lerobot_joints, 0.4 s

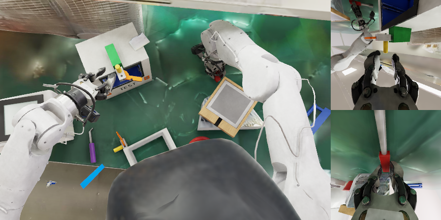R joints 1 -72 -64 -37 51 -6 65, 451 -340 16, -26 -5 -96, 18 -98 0, 21. L joints 43 -40 -46 -110 -155 15 34, 482 67 326, 47 -77 -43, 85 52 0, 30. Camera 179 -8 1038, 19 -7 -98, -34 -94 0
{"right_j1.pos": 1.1, "right_j2.pos": -72.0, "right_j3.pos": -64.3, "right_j4.pos": -36.6, "right_j5.pos": 51.2, "right_j6.pos": -6.0, "right_j7.pos": 65.3, "right_grip.pos": 18, "left_j1.pos": 42.8, "left_j2.pos": -40.1, "left_j3.pos": -46.0, "left_j4.pos": -109.5, "left_j5.pos": -154.6, "left_j6.pos": 14.9, "left_j7.pos": 34.4, "left_grip.pos": 25}

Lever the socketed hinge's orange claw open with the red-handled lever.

{"right_j1.pos": 0.9, "right_j2.pos": -72.1, "right_j3.pos": -64.3, "right_j4.pos": -36.3, "right_j5.pos": 51.2, "right_j6.pos": -6.0, "right_j7.pos": 65.5, "right_grip.pos": 0, "left_j1.pos": 42.9, "left_j2.pos": -40.1, "left_j3.pos": -46.1, "left_j4.pos": -109.5, "left_j5.pos": -154.6, "left_j6.pos": 14.9, "left_j7.pos": 34.4, "left_grip.pos": 25}
